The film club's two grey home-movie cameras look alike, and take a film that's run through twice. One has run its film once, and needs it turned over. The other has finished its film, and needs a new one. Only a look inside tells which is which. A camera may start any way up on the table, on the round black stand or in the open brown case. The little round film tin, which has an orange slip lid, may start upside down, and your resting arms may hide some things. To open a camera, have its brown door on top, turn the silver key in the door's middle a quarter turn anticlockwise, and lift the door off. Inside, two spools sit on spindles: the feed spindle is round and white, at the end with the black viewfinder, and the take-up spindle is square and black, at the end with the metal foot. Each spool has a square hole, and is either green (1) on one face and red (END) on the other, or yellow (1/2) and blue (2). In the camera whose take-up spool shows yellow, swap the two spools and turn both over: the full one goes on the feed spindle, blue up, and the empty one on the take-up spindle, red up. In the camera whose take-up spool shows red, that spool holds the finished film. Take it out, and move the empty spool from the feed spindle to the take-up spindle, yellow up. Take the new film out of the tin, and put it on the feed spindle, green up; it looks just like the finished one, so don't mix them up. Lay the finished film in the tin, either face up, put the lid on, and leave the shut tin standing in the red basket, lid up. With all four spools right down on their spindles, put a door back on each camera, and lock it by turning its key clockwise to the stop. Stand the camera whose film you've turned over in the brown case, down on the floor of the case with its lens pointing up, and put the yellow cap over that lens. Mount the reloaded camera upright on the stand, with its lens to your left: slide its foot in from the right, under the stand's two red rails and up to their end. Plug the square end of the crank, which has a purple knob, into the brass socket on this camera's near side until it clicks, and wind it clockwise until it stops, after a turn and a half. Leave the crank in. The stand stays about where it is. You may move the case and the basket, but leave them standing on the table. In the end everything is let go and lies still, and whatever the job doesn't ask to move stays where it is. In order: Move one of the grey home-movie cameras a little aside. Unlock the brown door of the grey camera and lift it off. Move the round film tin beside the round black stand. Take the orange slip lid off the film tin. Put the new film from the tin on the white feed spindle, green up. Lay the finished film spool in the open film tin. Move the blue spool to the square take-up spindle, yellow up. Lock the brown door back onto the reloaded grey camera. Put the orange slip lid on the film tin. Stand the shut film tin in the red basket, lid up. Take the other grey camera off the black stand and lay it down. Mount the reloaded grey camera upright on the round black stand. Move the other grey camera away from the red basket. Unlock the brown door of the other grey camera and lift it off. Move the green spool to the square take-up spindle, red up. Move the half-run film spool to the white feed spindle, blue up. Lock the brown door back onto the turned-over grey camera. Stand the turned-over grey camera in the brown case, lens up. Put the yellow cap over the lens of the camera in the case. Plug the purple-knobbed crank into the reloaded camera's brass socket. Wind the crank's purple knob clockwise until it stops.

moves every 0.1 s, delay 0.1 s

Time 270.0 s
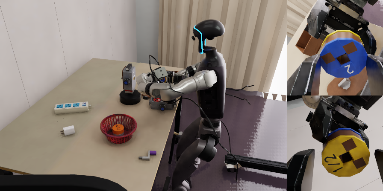C532 R525652530444462427504410543052e589656582 L524651529556536575539569439039e525631462

hold
R501500501
R501501502
R509506512
R516511521
R510518524503501494500 L509494507493504501490
R500520521503502489500 L518488514486508502490
R490522520503504484500 L525490516480510503490
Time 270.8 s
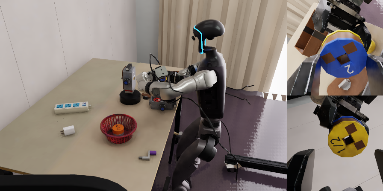C532 R529655536442465427501409542052e592654583 L525650531557540572536567435039e525630464

R485523519503504480500 L525497514478509503490
R483523520503504479500 L522505510477507505490
R484523522502505478500 L519509507478506507490
R487523524502505477500 L515515503478505510490
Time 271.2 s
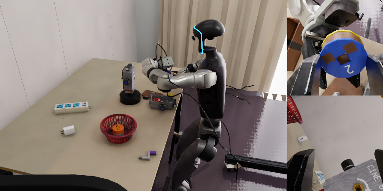C532 R523664543432485429480410538052e591651585 L535648536561561551521549415039e522621471

R489522526501505477500 L512518501479505513490
R491519529500504478500 L508521498480504515490
R492517531500504478500 L504523496482504516490
R496511522500503485500 L500525494483503518490
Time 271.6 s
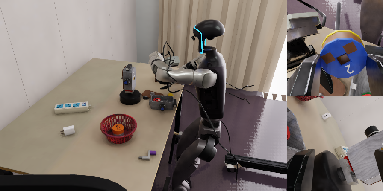C532 R520671552427505431458418538052e589648586 L540654536552580530508531405039e522616477

R498505513500502493500 L497525494484503519490
R500502505 L493526493485502520490e500496514
R499500504 L490527493487501521490e500498514
R499499503 L486528492488501523490
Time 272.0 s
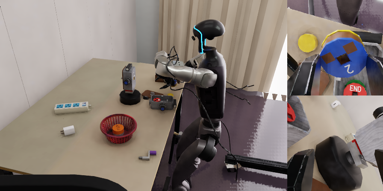C532 R520673554427509432453421539052e589646587 L539662534534593513498514401039e522613483

R499499503 L485528493490501522490
R499499503 L487520495494500516490
R500500502 L488517496496500513490
L488515497496500512490
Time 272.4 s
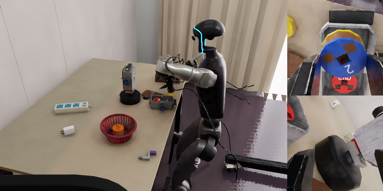C532 R520673555427509432454421539052e588646587 L536670532515599504494505400039e523613487

L489515497496500512490
L489513497497500510490
L490510498498500509490
L492508499499500507490
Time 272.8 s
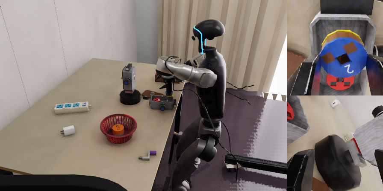C532 R520673555427509433454421539052e588646587 L534675531505600500493500400039e523613489

L494508499499500505490
L495508500500499503490
L496509500
L496507499
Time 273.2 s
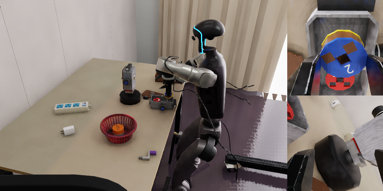C532 R520673555427509433454420539052e588646587 L534677531502600500493500400039e523613490

L496505499
L496503500
L497502500
L497501500
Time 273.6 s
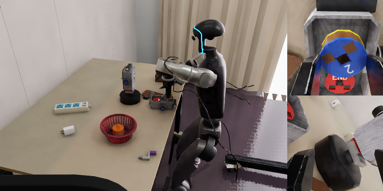C532 R520673555427509433454420539052e588646587 L534678531502600500493500400039e522614491

L496501500
L497501500
L498501500
hold
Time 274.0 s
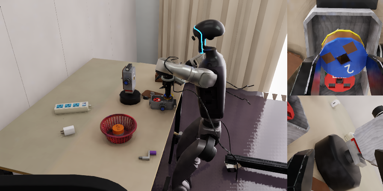C532 R520673555427509433454420539052e588646587 L533678531501600500493500400039e522614490

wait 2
L499503500501501499490
L498505500502502498490
L498505499
L499505500
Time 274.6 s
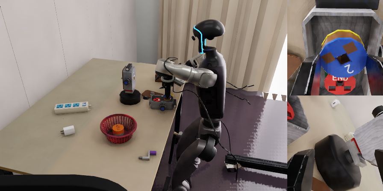C532 R520673555427509433454420539052e588646587 L532680531503600501492501400039e522615490

L500505500
L500506500
L500505500
L500505501
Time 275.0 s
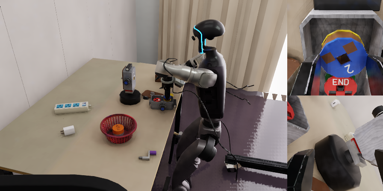C532 R520673555427509433454420539052e588646587 L533682531503600501491502400039e522617490

L499506501
L499507500
L499508500
L500507500
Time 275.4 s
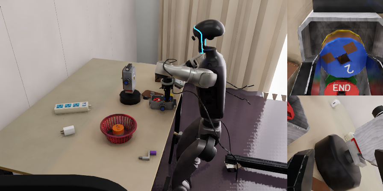C532 R520673555427509433454420539052e588646587 L532684531503600501491502400039e522618491

L500507500
L499507500
L500507500
L500504500
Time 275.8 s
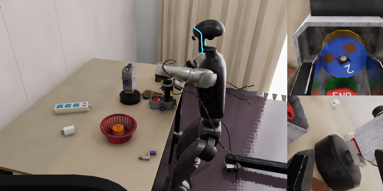C532 R520673555427509433454420539052e588646587 L533686531503600501492502400039e521619491

hold
L500500500
hold
L500499500
L500498500
L501497499
L501497499
L500497500
L499498501
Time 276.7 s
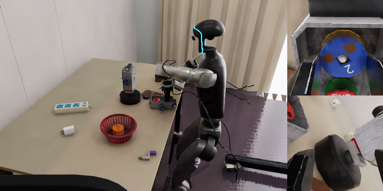C532 R520673555427509433454420539052e588646587 L532687531503600501492502400039e521620491

L499498501
hold
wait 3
R498501500505495497492 L500499500500500500514
R497503500511490494492 L500499500500500500507
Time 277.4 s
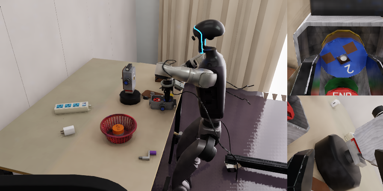C532 R520673555428511432453420537050e587645587 L532686531502600502492502400039e521619491

R497504501515487492494 L500497500500500500506
R498506502516486491500 L501495499
R498507502517486491500 L497482496
R498507502517487491500 L494471492
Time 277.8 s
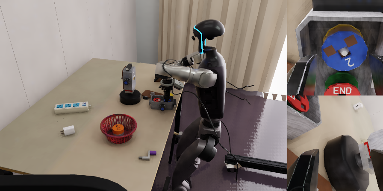C532 R518674555442531425441420512045e582642587 L532684531501600502492502400046e522617489

R499506501515489493500 L486472484
R499505501512491494500 L483480479
R499503500509493495500 L482487479
R498502500507494496500 L484490483
